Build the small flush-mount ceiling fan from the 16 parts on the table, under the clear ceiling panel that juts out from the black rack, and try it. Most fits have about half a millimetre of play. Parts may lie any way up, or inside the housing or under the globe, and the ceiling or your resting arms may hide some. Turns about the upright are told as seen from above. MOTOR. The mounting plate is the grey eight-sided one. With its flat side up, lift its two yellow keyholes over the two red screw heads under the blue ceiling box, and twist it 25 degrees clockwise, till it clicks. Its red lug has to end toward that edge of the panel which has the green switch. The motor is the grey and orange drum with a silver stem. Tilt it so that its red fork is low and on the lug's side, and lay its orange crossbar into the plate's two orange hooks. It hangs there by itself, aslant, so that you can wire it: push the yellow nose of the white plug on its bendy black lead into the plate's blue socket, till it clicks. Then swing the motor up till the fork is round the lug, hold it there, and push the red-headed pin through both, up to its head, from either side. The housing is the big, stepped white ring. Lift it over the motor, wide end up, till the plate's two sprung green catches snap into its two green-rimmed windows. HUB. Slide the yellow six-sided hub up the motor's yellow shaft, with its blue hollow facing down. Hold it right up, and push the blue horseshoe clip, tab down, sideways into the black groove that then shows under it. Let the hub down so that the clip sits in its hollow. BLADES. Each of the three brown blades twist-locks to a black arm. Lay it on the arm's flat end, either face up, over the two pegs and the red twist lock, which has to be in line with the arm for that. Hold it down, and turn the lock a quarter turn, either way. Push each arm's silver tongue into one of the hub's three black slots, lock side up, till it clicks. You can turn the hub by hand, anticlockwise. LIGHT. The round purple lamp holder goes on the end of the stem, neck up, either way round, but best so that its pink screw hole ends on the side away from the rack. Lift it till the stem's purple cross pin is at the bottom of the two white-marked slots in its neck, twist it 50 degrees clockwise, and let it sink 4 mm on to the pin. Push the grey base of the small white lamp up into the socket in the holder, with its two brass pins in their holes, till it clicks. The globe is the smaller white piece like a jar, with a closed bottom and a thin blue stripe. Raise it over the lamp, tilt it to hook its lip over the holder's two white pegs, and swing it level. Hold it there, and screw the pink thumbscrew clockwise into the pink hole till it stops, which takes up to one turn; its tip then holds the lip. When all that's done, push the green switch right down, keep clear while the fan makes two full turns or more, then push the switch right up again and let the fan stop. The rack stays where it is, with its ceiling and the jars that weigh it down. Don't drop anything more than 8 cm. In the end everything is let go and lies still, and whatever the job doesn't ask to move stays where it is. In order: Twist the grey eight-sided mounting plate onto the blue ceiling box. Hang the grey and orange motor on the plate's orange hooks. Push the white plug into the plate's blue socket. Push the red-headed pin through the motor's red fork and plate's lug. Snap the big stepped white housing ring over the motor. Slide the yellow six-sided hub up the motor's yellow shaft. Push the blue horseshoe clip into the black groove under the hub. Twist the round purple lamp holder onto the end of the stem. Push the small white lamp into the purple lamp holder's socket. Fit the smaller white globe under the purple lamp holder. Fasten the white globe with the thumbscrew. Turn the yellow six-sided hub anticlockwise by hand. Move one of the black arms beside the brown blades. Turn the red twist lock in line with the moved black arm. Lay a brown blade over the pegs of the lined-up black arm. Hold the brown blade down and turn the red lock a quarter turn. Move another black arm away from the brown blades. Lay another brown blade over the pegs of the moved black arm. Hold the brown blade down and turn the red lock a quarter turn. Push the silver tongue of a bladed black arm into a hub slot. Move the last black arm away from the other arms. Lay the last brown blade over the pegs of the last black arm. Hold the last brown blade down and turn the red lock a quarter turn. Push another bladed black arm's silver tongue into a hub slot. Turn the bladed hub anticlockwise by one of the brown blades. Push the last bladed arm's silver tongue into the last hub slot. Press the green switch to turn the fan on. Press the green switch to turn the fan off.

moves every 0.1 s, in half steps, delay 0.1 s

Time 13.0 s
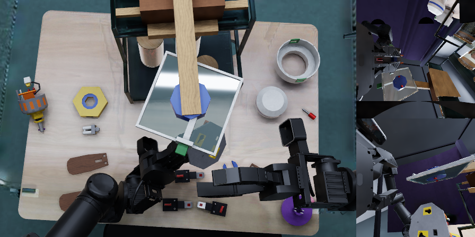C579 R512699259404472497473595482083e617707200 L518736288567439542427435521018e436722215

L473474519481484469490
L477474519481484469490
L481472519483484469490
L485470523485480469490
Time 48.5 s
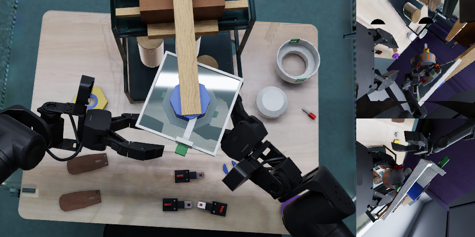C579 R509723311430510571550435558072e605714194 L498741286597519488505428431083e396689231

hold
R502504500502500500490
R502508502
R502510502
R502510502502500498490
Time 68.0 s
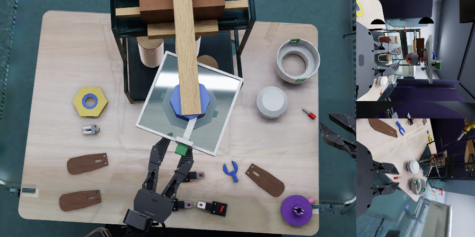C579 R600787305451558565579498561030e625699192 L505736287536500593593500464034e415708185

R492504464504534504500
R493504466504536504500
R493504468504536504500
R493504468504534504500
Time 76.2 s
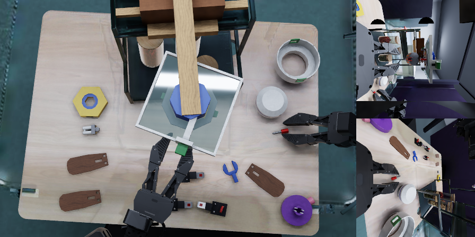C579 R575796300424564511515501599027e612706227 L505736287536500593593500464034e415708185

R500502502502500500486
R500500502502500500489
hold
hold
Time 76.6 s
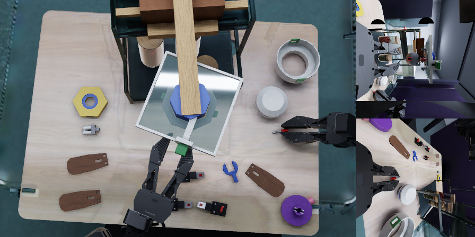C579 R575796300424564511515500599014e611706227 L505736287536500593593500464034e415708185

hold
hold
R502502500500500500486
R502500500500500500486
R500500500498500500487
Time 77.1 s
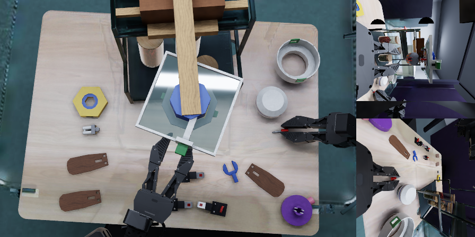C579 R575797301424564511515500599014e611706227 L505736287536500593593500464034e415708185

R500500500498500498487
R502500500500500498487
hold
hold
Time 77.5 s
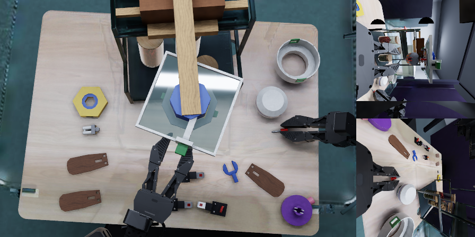C579 R574796301424564511515501599014e612706226 L505736287536500593593500464034e415708185

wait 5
R500496498500514500490
R502490496500528500490
R501492482498532502490
R499496482498532502490
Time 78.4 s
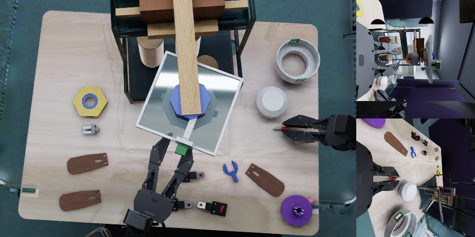C579 R575795302427564522528500596013e616706217 L505736287536500593593500464034e415708185

R499498484498532502490
R499498486500532502490
R501500486500532500490
R499502484498532500490
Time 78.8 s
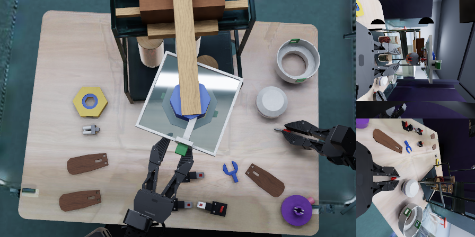C579 R576795300434564539550500586013e620705203 L505736287536500593593500464034e415708185

R499504488498526502490
R498508490500520502490
R498506496500512502490
R496502496
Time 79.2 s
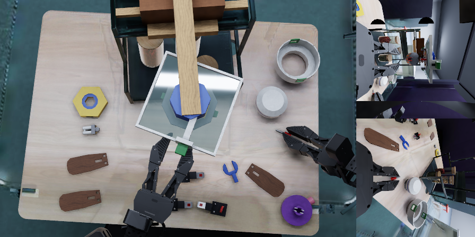C579 R576796298441564549564500577013e620704195 L505736287536500593593500464034e415708185

hold
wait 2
R498500500500500500514
hold
hold
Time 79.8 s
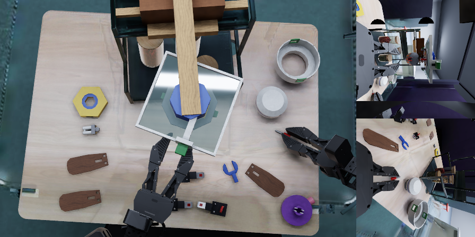C579 R576796298441564550565500576017e620705194 L505736287536500593593500464034e415708185

R500500500500500500494
R500500500500500500490
R500500500500500500491
hold
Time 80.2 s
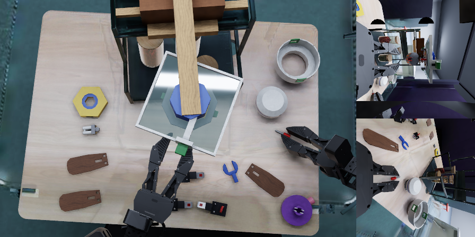C579 R576796298441564550565500576017e620705194 L505736287536500593593500464034e415708185

hold
hold
hold
R500500500500498500511
R500498500500494502511
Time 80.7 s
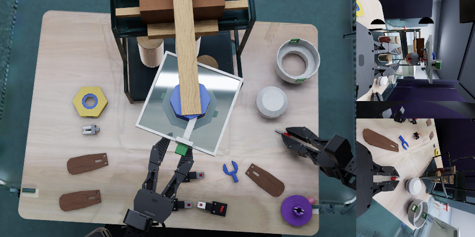C579 R576796298441564549565501576016e620705194 L505736287536500593593500464034e415708185

R502498498504482504511
R506496498506472506505
R510500500504470506500
R508498504506470506500
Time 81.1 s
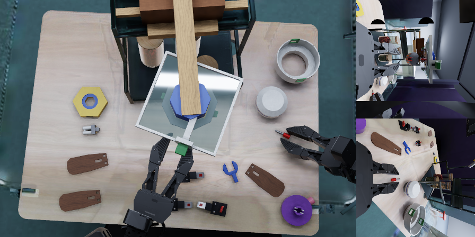C579 R576796296432560541553501585027e619705199 L505736287536500593593500464034e415708185

R504498506504482502500
R504500508
hold
hold
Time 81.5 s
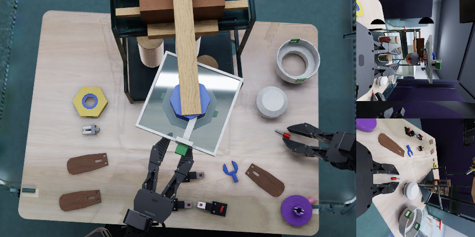C579 R577795297427558535544500590027e618706205 L505736287536500593593500464034e415708185

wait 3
R498506502500506498500
R494510504498510496500
R494506500498506498486
R498500500500502500486
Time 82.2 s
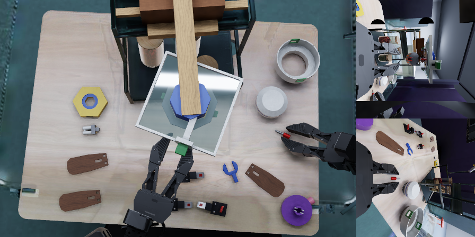C579 R576797298429560537547500588026e618706204 L505736287536500593593500464034e415708185

R504500500500500500489
R502500500500500500495
hold
hold
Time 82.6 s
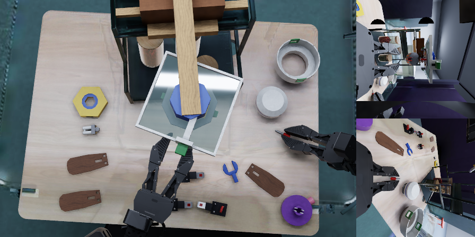C579 R576797297429560537547500588014e618706204 L505736287536500593593500464034e415708185

hold
R502500502500502500487
R502500500500502500487
R502500500500500500489
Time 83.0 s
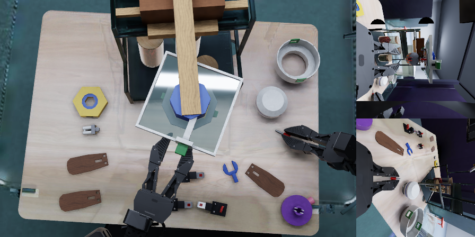C579 R576797298429560538547500588011e618706204 L505736287536500593593500464034e415708185

R502500500500500500489
R502500500500500500489
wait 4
R500474500
R498446500
R490436498514498495490
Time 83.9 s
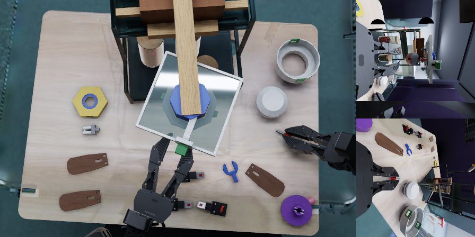C579 R576794298430560537547500588011e620705202 L505736287536500593593500464034e415708185

R482444491524498491490
R471456481530496489490
R467456481533496487490
R465458482533496485490
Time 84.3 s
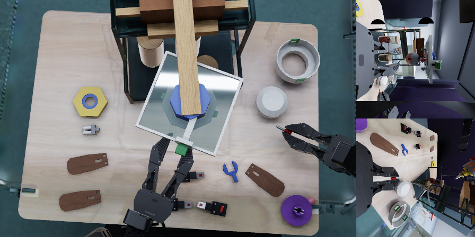C579 R572782297434558548546481587011e625700194 L505736287536500593593500464034e415708185

R465458482533494485490
R465458484535494486490
R467458483535496486490
R467458483535496484490
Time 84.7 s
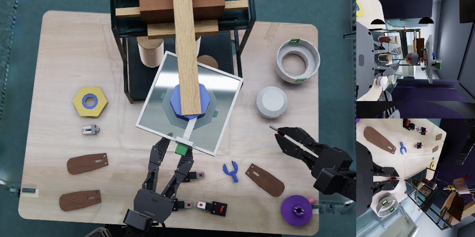C579 R566774295438551560539454580011e627696187 L505736287536500593593500464034e415708185

R465456484535496484490
R465456486535496486490e486498463
R465456486535498486490e482502465
R467456487535498486490
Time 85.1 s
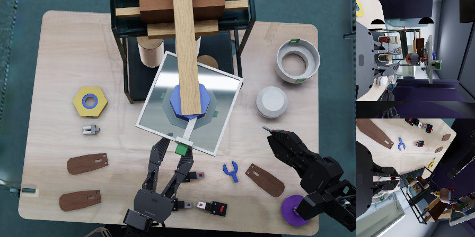C579 R560765293442541570530430565011e626695180 L505736287536500593593500464034e415708185

R467456485535496486490
R467456487535496486490
R467456487533498487490
R465456488535498486490
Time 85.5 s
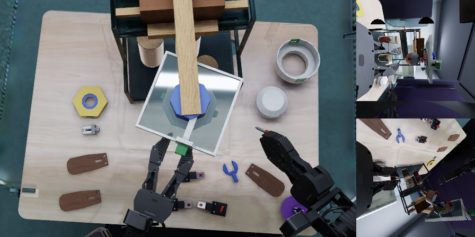C579 R554756291444527578519413545011e623695175 L505736287536500593593500464034e415708185

R465456486535498486490
R465456488535496486490
R465456488535496486490
R467456487535498486490
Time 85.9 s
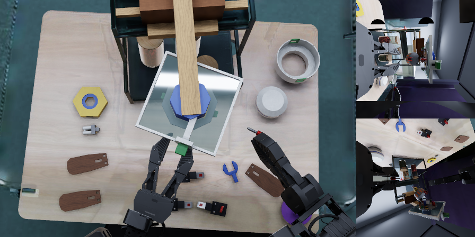C579 R547747288444513582508402520011e620696172 L505736287536500593593500464034e415708185

R465456488536498488490
R465454488536496488490
R466454490535496486490
R468452489535498486490
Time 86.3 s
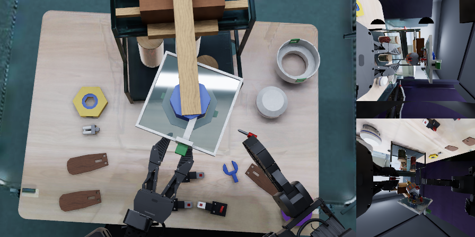C579 R541738286442497581497400494011e617698170 L505736287536500593593500464034e415708185

R468454489535498486490
R468454489535498486490
R468452491537498486490
R466452490537496486490
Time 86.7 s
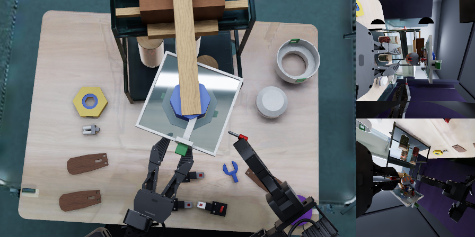C579 R534729283439483577486406469011e613700169 L505736287536500593593500464034e415708185

R468454489535496486490
R470456489535498486490
R468454489537498486490
R468458493534498489490
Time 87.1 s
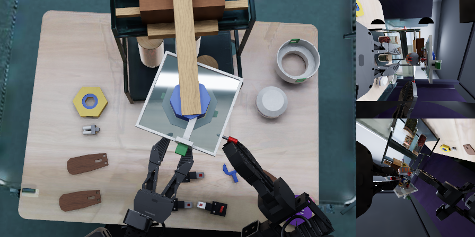C579 R528720280434471569478420445011e610703170 L505736287536500593593500464034e415708185

R472462499526498491490
R478472501518498493490
R482478507510500498490
R485484513
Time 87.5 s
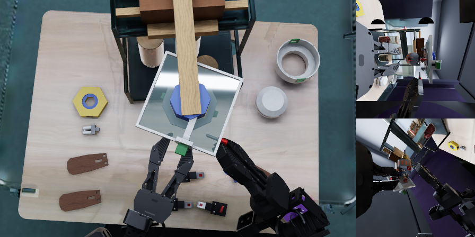C579 R523715280431465563474431433011e608705172 L505736287536500593593500464034e415708185

R485486513
R486490511
R488490509502498500490
R490492506
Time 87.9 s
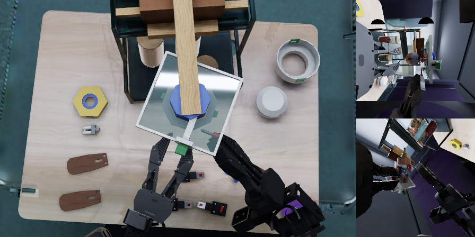C579 R520713282431464563473432432011e607707173 L505736287536500593593500464034e415708185

R490492506
R490492506
R490490506
R494492504
